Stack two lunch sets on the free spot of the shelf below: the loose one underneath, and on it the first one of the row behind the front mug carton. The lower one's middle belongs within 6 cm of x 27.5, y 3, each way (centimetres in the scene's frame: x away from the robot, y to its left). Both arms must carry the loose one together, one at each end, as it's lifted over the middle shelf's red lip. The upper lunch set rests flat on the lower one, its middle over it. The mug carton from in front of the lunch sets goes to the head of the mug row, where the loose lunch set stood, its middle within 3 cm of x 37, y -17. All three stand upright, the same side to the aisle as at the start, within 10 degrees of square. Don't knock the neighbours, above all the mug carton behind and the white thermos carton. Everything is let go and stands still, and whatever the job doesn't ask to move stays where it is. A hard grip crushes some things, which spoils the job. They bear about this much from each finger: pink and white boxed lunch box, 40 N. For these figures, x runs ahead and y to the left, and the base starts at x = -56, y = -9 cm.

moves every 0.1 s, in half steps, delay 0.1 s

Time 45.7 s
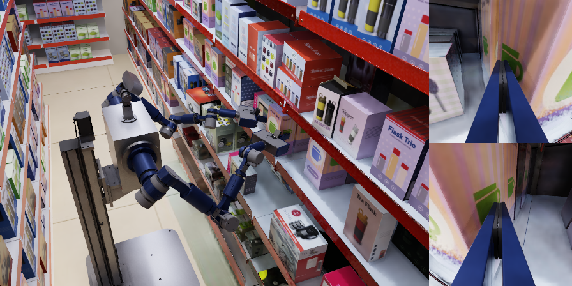C534 R590747626571517568568506427000e510776521 L577746659599517500501493400000e444768688 E500537

R492504508 L499504487
R492504507 L499504487 B501499492
R492504507 L500502487 B501499490
R490504507 L500502487 B501499488
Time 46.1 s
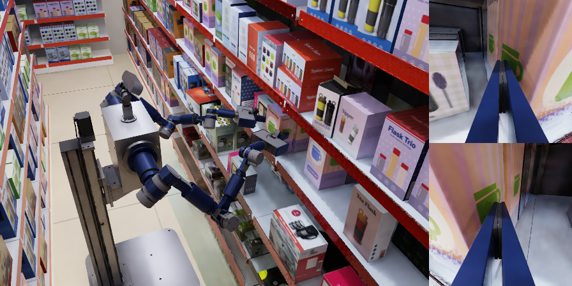C534 R589748629570517569569506428000e510777522 L576748661599517501502493400000e442769688 E500537

R492504507 L500504487 B501499489
R492504507 L500504487 B501499491
R492506507 L500504487 B501499492
R490504507 L500504487 B501499493
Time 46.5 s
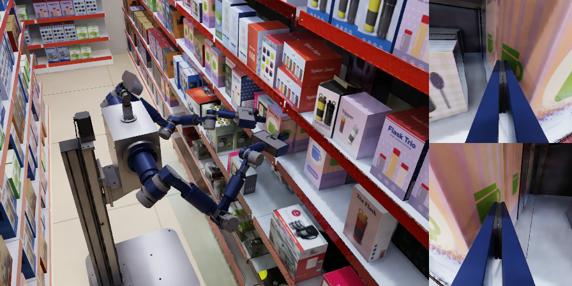C534 R590749628571516569569506428000e510778521 L576748661599516501502493400000e442770688 E500537

R490502507 L500502487 B501499493
R492500507 L499502487 B501499494
R492500507 L499502487 B501499495
R492502507 L500502485
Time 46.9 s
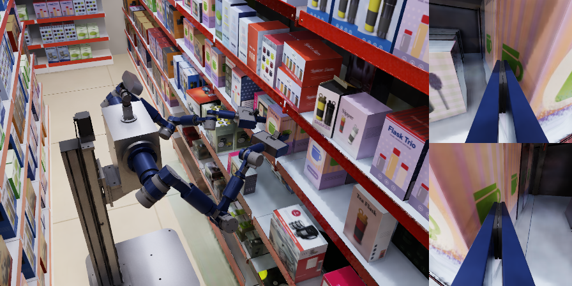C534 R590749627571516569569506428000e509778520 L576748660599516501502493400000e442770687 E500537

R492502507 L500500485
R492500507 L499500487
R492500507 L499500487
R492502507 L500500485
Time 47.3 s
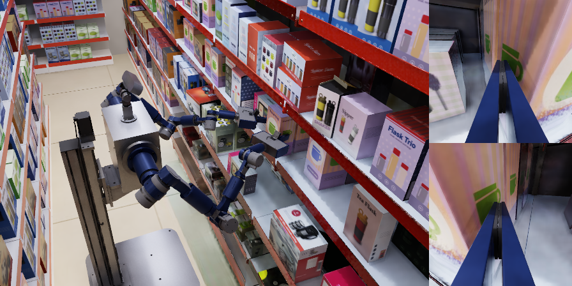C534 R590749627571516569569506428000e509778520 L577748660599516500501493400000e443770687 E500537

R493502506 L500500485
R492500508 L499502487
R490500507 L499500487
R490502507 L499500487
R492500507 L499500487
R499498497 L498498499 B501499495
R505498489 L496498509 B501499493
R509498484 L495498515 B501499493
R510498487 L497498516 B501499494
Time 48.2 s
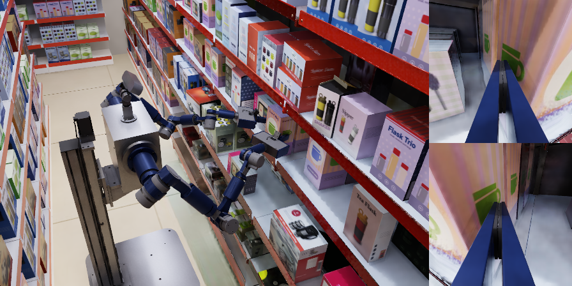C534 R589749626569516570570507429000e510778518 L576748659599516497499492400000e442770689 E500537

R507498484 L495496520
R502498481 L494496524
R503498479 L494496528
R502500486 L496498520
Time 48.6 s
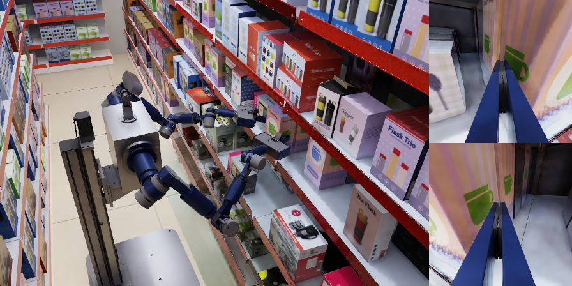C534 R590748622569516571571508429000e510777515 L575747661599516495497492400000e442770692 E500537

R491502490 L493498516
R478502490 L490498518
R474504489 L490498522
R475504487 L490496524
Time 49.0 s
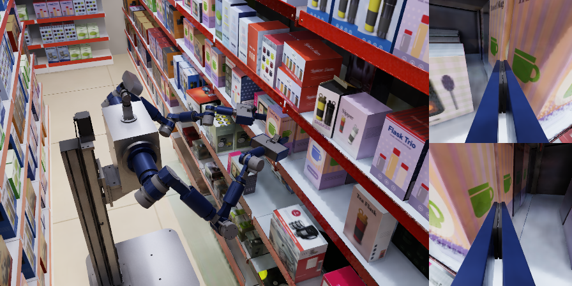C534 R587748620569516571571507430000e509779512 L574746665599515495496492400000e441770696 E500537

R482504490 L490498518
R482504492 L491498516
R476504490 L489498519
R474504489 L489498521
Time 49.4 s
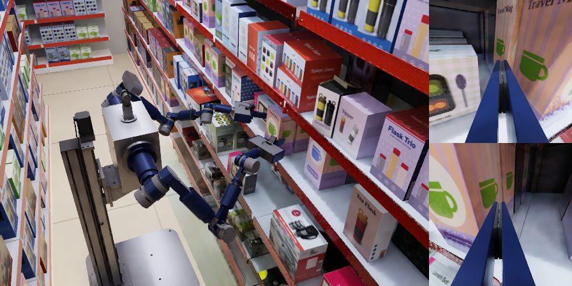C534 R583749618569516571571507430000e507781510 L572745669599515495496492400000e439770699 E500537

R474504489 L489498521
R474504489 L490498522
R476504490 L490498522
R480506496 L490498522502496501500
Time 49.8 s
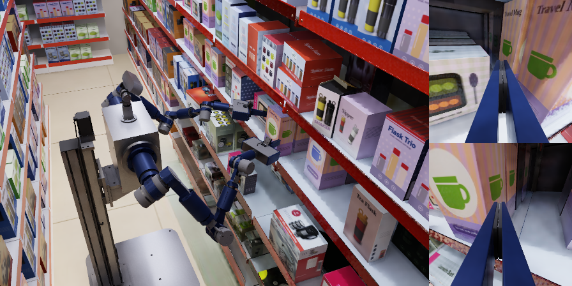C534 R577750615569516571571507430000e505784509 L569745673599515495496492400000e437771703 E500537

R480506500 L490496524501494503500
R479506502499504502500 L489494526
R479504504 L490494528501496503500
R483502504 L493496521
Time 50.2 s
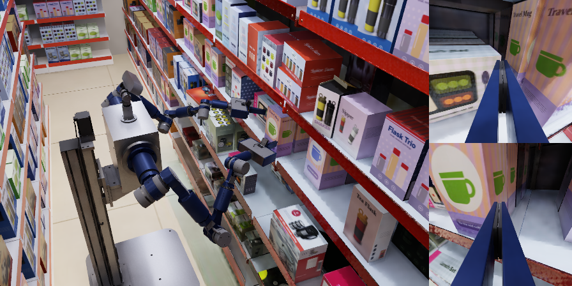C534 R573751615570516569569507428000e502786510 L567745678599517498499492400000e436770705 E500537

R489504510497506501500 L494494519500494504500
R492506518497508501500 L494494524499490506500
R490504524499508502500 L493490525499490506500
R490504524499508502500 L492490527502490505500
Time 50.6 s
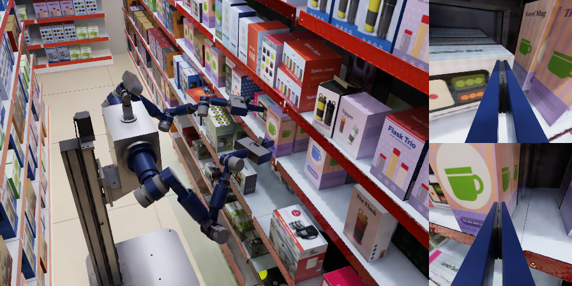C534 R571751617573518566566507425000e500787516 L566744684598521504505493400000e437768707 E500537

R492502518497506501500 L496492520500492504500
R492502518497506501500 L496494520500492504500
R491504520499508502500 L494492524502490505500
R490504524499508502500 L493490525501490507500
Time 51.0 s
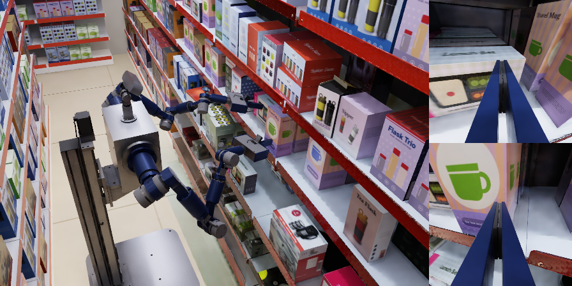C534 R569752621576519562562506422000e496788524 L565742688596524510512494401000e438766707 E500537

R491504525497508501500 L493490525499490506500
R490504524497508501500 L493490525500490504500
R490504522497508501500 L494490524502490505500
R494502513 L496494514501494503500
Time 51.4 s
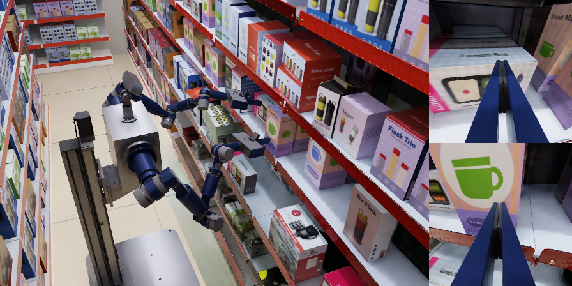C534 R567753626580521556557505418000e492787532 L563740693594529517520496402000e440763707 E500537

R494502513499504502500 L497494512499496502500
R494504515 L496494518500494504500
R493502516499504502500 L496494518500494504500
R496502514499506502500 L496494514500494504500
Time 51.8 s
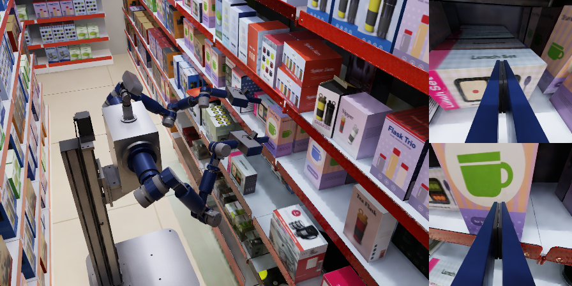C534 R566754629581522554554505416000e489786537 L562739697593531522524496403000e442761707 E500537

R494502513499506502500 L496494514501494503500
R495502511 L497494512501496503500
R495502511498502499500 L497496512501496503500
R496502509498504499500 L498496510499496502500
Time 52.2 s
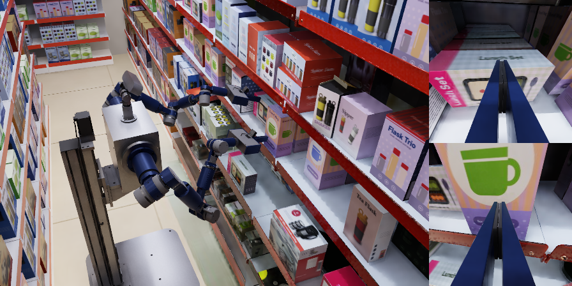C534 R565755631583524551551505414000e487786541 L562738700591533525527497404000e443759706 E500537

R497502507 L496496509499496502500
R497500507 L496496509
R498500505499502502500 L499498506501496503500
R498502505 L499498506
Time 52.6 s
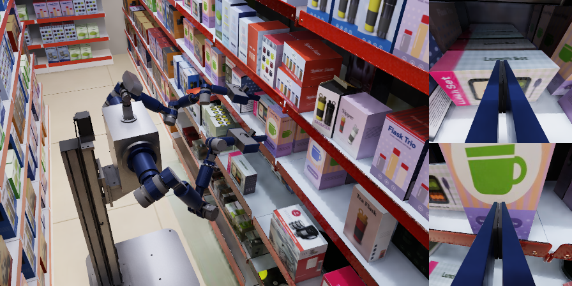C534 R565755633584524549550504413000e486785543 L561738702590534528530498405000e443758706 E500537

R497500507500504500500 L498496505
R497502507 L497498507499498502500
R497502507 L499498508501496503500
R498500505499502502500 L499496506
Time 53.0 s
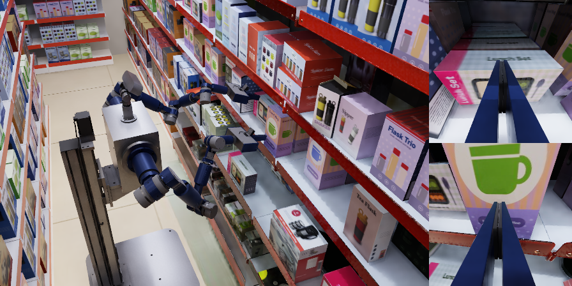C534 R564755634585524547548504412000e484784546 L561737703589536529532498405000e444756706 E500537

R498500505 L498498505499496502500
R499500508500502500500 L497498507
R499502508500504500500 L499496508501498503500
R498502505 L499498506
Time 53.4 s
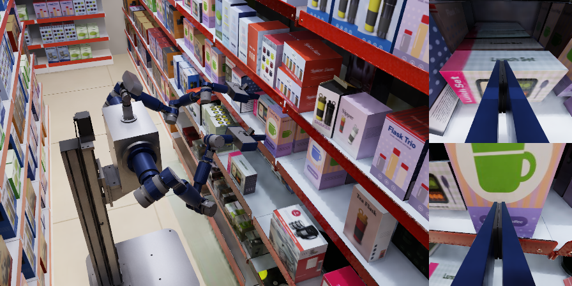C534 R564756635585525546547504412000e484783547 L560737704588536531534499406000e445755706 E500537

hold
hold
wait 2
L510500507
L521502511499498502500
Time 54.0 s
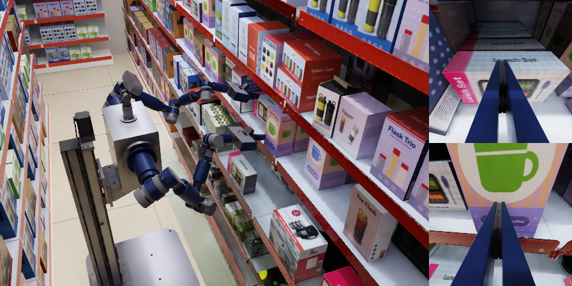C534 R563756636586525545546504411000e483783548 L561737706587537532535500406000e445754706 E500537

L526502511
L524500510499500502500
L524502510498500504500
L524500510
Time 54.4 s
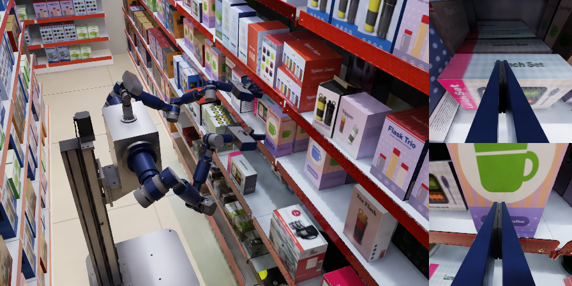C534 R563756636586525545546504411000e483783548 L566737708586539533536500407000e447751705 E500537

L524500510499498502500
L525502513
L526500511499500502500
L526500511
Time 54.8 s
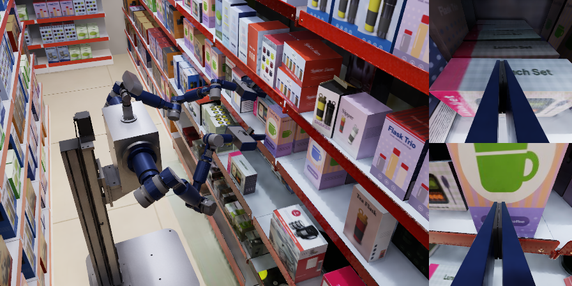C534 R563756636586525545546504411000e483783548 L570738711585540533537500407000e449748703 E500537

L526500511499500502500e512484477
L516500507e510492476
L518500504497498501500
L522502510
